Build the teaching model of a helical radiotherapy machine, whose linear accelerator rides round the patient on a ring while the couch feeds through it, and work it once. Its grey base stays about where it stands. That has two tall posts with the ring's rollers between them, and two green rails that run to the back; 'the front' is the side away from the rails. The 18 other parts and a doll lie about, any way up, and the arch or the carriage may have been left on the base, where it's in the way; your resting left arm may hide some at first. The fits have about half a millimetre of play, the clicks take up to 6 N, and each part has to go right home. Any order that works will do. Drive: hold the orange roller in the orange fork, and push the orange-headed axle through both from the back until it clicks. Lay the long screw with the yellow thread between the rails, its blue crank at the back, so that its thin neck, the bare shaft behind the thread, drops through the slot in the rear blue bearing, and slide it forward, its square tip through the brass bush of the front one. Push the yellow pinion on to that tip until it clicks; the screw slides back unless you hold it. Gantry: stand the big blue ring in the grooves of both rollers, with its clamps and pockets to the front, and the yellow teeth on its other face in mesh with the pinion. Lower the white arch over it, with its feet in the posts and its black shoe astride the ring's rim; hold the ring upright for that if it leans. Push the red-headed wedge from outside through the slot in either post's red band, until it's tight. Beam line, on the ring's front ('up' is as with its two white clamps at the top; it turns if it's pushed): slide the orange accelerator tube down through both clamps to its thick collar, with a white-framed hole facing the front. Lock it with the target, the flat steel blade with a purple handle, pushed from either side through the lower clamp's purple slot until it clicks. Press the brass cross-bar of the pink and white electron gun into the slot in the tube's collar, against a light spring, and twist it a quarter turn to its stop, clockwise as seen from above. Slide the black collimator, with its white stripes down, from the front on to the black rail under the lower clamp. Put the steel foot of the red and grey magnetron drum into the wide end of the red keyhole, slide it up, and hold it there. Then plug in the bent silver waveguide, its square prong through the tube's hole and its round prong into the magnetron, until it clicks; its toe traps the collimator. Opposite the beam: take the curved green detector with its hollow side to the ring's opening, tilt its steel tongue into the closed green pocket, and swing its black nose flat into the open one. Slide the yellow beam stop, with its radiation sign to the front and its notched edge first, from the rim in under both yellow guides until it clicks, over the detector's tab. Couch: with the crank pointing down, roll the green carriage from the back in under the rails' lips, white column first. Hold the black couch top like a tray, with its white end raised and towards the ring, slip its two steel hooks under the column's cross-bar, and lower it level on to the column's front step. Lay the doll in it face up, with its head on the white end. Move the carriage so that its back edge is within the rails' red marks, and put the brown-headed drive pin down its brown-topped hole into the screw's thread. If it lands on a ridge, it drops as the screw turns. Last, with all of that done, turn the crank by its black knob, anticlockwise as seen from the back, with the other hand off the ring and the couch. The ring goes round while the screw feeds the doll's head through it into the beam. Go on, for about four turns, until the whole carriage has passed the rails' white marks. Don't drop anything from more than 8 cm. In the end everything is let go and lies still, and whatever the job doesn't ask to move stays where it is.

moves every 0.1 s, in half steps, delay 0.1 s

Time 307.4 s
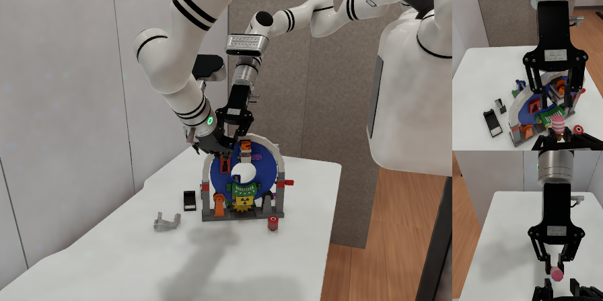C521 R503566437475570433406500535030e571497519 L501572432526571565593499464016e513472369

R494510487
R495510489
R497510488
R495510491
R496508493
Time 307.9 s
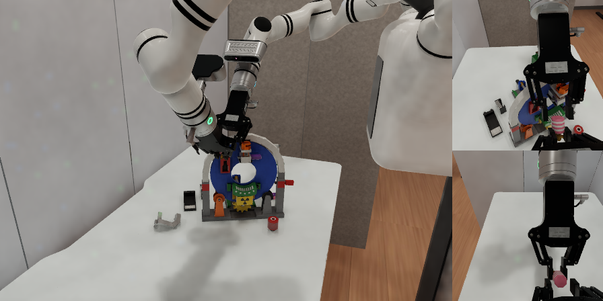C521 R502568434475569432406500535030e569499517 L501572432526571565593499464016e513472369

R497504497501500502470
R500500500501500502470
R500500500500500500482
R500500500500500500486
R500500500500500500486
